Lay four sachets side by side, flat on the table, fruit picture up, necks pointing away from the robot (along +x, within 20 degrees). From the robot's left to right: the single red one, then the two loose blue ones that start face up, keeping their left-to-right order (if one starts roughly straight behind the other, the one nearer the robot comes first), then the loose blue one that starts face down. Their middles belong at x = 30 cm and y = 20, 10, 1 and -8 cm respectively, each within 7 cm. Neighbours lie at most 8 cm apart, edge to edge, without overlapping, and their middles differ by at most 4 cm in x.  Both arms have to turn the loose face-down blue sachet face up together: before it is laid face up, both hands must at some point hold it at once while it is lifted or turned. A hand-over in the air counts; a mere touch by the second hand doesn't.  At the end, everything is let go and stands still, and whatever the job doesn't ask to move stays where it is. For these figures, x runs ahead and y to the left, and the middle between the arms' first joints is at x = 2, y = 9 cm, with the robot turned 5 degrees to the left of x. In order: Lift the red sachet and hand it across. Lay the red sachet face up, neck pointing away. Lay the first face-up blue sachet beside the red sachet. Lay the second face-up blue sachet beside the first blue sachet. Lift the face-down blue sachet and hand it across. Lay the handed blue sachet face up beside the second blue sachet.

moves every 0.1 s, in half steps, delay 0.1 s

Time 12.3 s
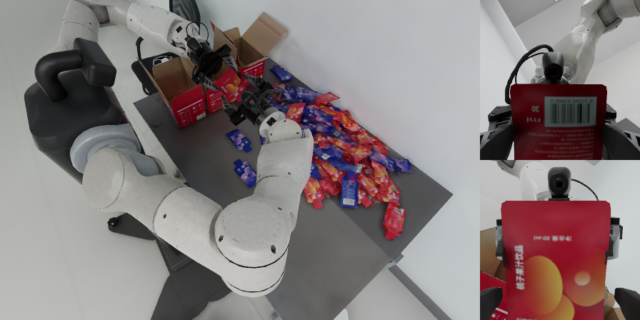C557 R495620394444504583571451551078e505590271 L493614391552500414426550455063e384590458

R500500500500500500483
R500500500500500500492
R500500500500500500492
R500500500500500500492
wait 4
R500500500500500500460 L499500502500500500520
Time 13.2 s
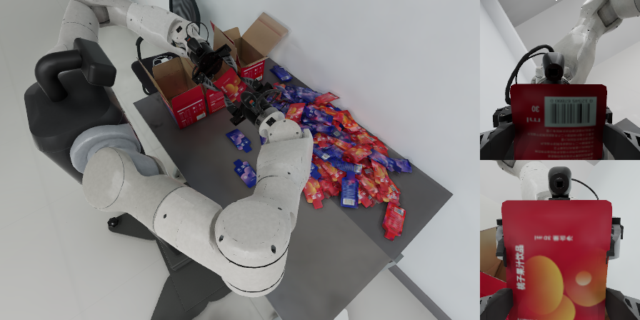C557 R495620394444504583571451551063e505590271 L493614391552500414426550455063e384590458

L499500502500500500520
L492500509500500500517
L489500517
L480500533
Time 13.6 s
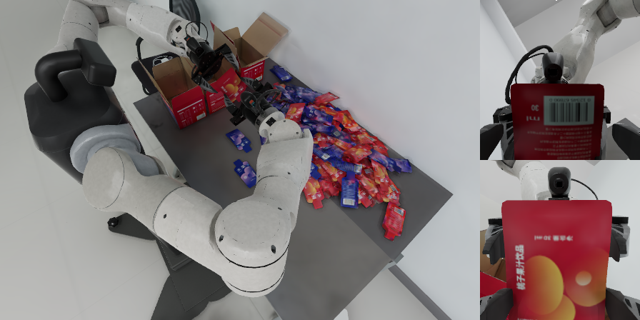C557 R495620394444504583571451551063e505590271 L492614392552500414426550455081e383590458

L472500547
L473500558506496499500
R500502500 L476500558510492498500
R492518504496500489490e500508497 L482504563526484490500
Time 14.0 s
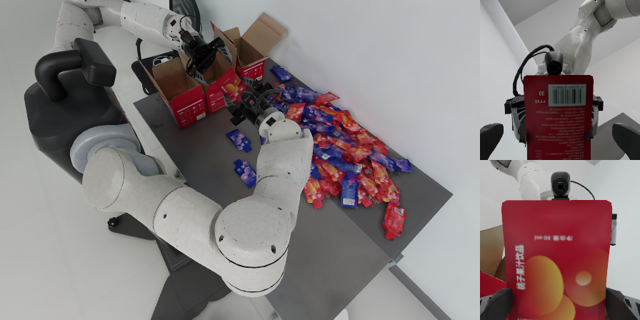C557 R495620394444504583571451551063e505590271 L487613403554502416427552455081e373593457

R484534507491500480490e500506497 L486508567541476488500
R471560513484496463490 L485502581559472482500
R460584516478494448490 L481504591573470478500
R447602521473486436490 L482500600583472475500
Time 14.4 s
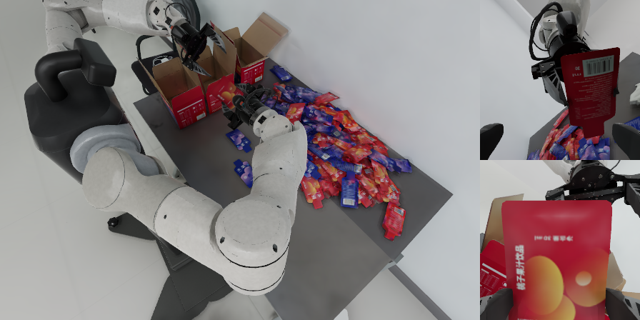C557 R491631396446524581559442557063e505589273 L484616418568524431441573467081e361596454

R440614523468482429490 L482500597586478478500
R438618524465474429490 L481500598589482480500
R435616522464468434490 L480502596592486483500
R438618524461464437490 L481500591591492487500
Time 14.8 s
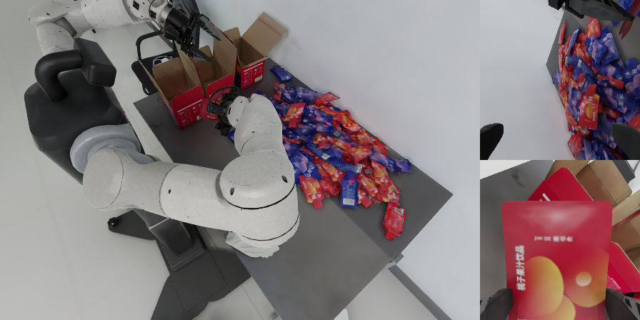C557 R481656401459567562518439577063e508579290 L480617441583546468456589514081e349603449

R435622522457460439490 L482500587589494490500
R442620522455458445490e467490706 L486500567569496492500
R442620522453456448490e443520707 L490502544551500495500
R450606526458460460490 L495500522527502499500
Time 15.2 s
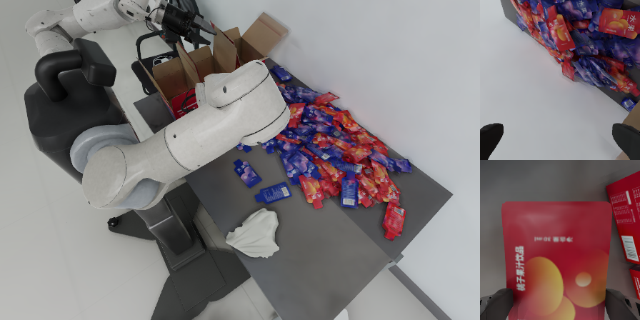C557 R469681404482595527472469591063e503572328 L477618458587550501459569560081e345609447

R455592523463464469490 L498500506508502499500
R477572518475478480490
R485560511486488489490
R498546506494496495490
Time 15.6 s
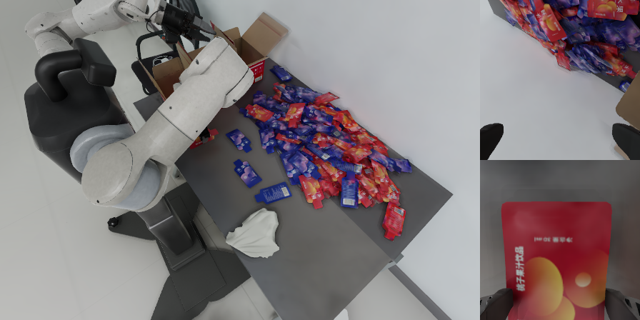C557 R462700408499600501449499586063e490581356 L477618460587549504460564565081e345610446

R499538502
R502532501
R502532501
R502522501
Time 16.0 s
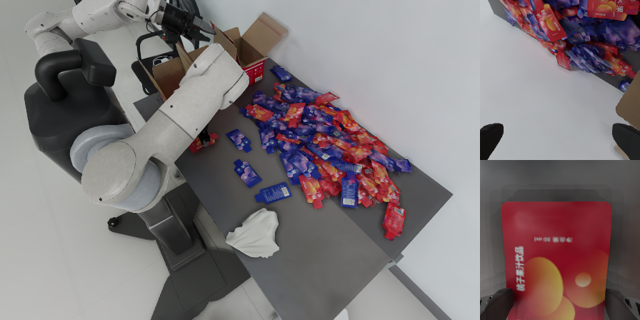C557 R461706408500600500448500585063e489585360 L476618460587549504460564565081e344610446

R503514500
R502508501
R502506501
hold
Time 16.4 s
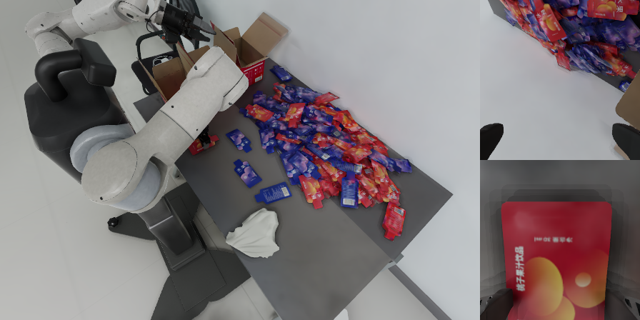C557 R461708408500600500448500585063e489588361 L476618460587549504460564565081e344610446

hold
hold
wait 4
R500500500500500500520
R500498500500500500520
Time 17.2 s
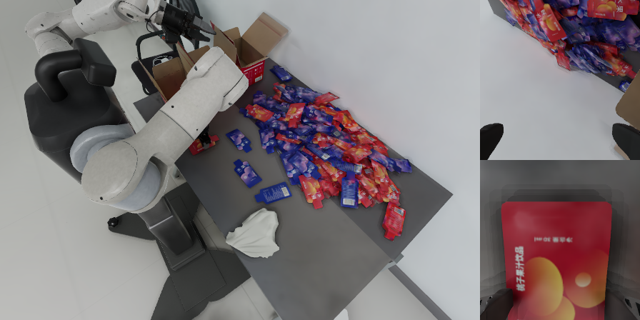C557 R461709408500600500448500585064e489588361 L476618460587549504460564565081e344610446

R500484500500500500517
R500470500
R502456501
R503450500500502500500
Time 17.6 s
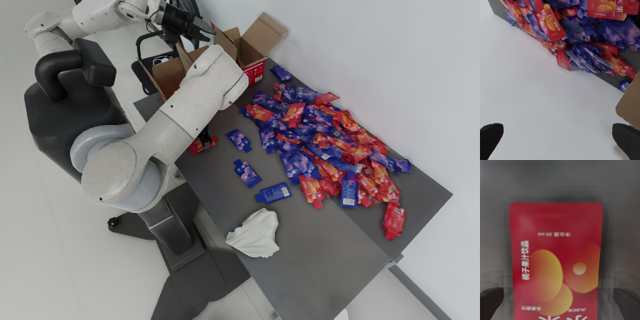C557 R461705408500600500448500585081e489585360 L476618460587549504460564565081e344610446

R514454502500516500500
R527460502500528500500
R551476504500550500500
R566488505500566500500
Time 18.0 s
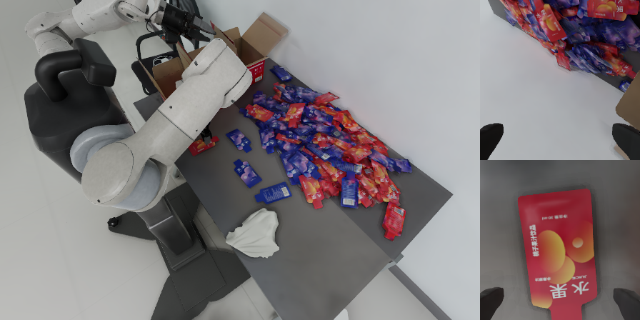C557 R465697408500600500462500593081e491581356 L476618460587549504460564565081e344610446

R579494505500576500500
R580496504500580500500
R581496505502582501500
R580496507502580501500
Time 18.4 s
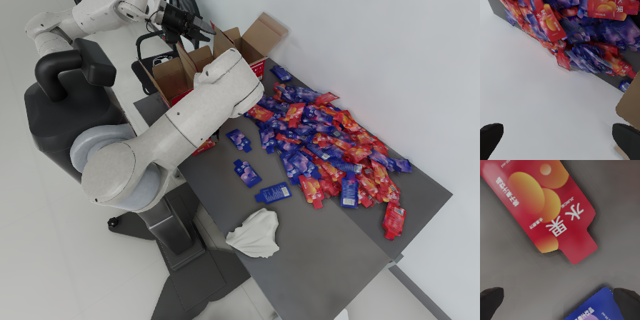C557 R481696409501600500517500599081e497584350 L476618460587549504460564565081e344610446

R580496507502580501500
R576496509502578501500
R565496507502564501500
R552496507502552501500
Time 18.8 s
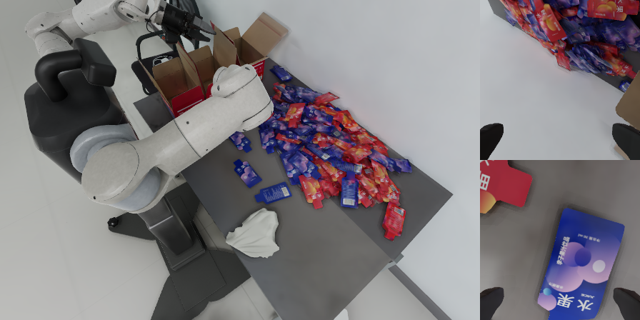C557 R497695410501600500567500574081e502588346 L476618460587549504460564565081e344610446

R530498504500532503500e495494506
R513500503500516503500e486480514
R510496500
R507496501
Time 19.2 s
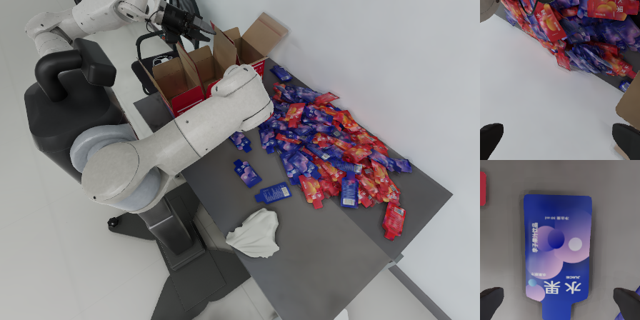C557 R502695411500600500581500559081e502588346 L476618460587549504460564565081e344610446

hold
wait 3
R498502499
R498508499
R498522496
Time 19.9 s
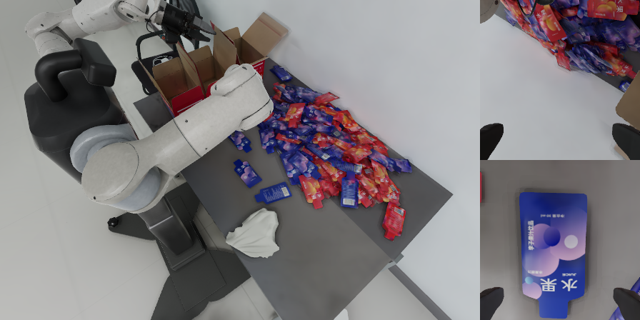C557 R503695411500600500581500559081e502588346 L476618460587549504460564565081e344610446

R498534493e489502517
R498542493e485504521
R505540494
R503540497
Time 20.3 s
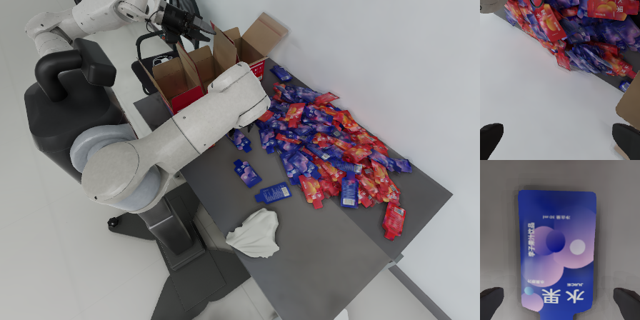C557 R502701411500600501581500559081e500589349 L476618460587549504460564565081e344610446

R497540497
R498528499e487508518
R500518497e486498517
R506506499
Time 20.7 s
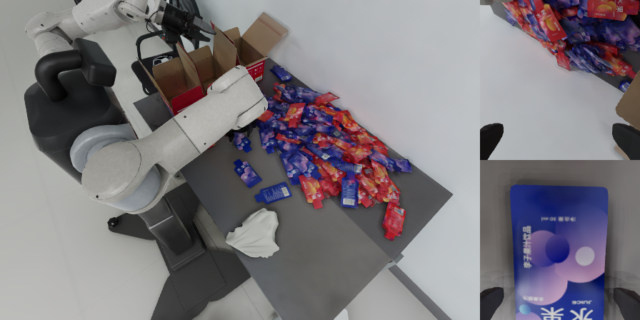C557 R502708410499600500581501559081e499592351 L476618460587549504460564565081e344610446

R506500499
hold
hold
hold
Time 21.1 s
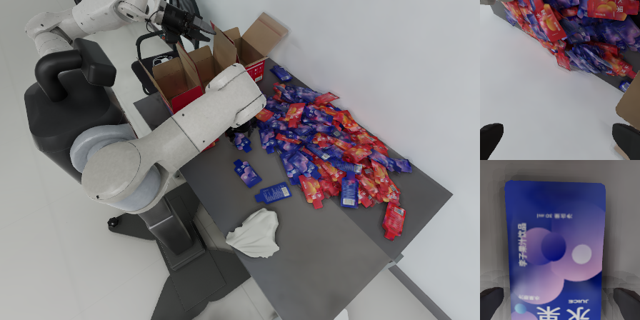C557 R502708410500600500581500559081e498592352 L476618460587549504460564565081e344610446

hold
R500502500
R500504500
R500506500
R500506500
R500506500e486492514
R500506500e484490516
R507502501
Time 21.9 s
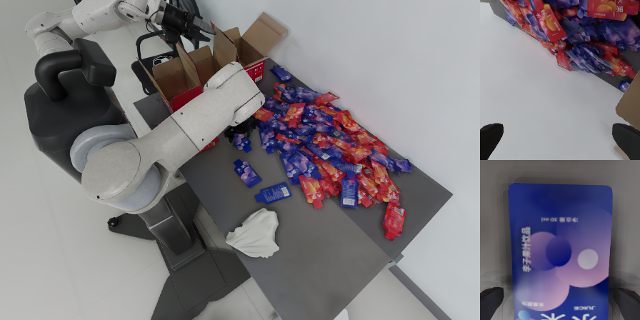C557 R502709410499600500581501559081e498592353 L476618460587549504460564565081e344610446

R506502499
R502504501
R500506500
R500506500e487496513
